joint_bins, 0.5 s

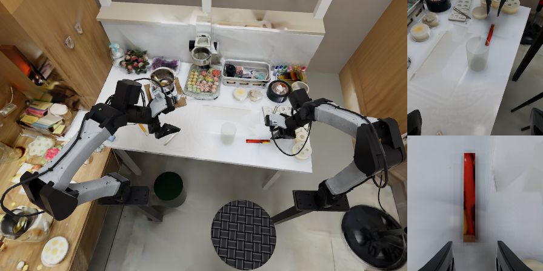R joints 19 94 57 -43 -28 -69, 267 -223 70, 0 49 -87, 100 1 1, 35. L joints -27 62 62 -45 36 31, 217 180 266, 25 -78 -58, -95 -30 0, 87. Camera -192 50 933, 46 3 -89, 3 -100 -2

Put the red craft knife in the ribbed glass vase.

130 131 120 141 129 132 89 128 128 128 128 128 128 228
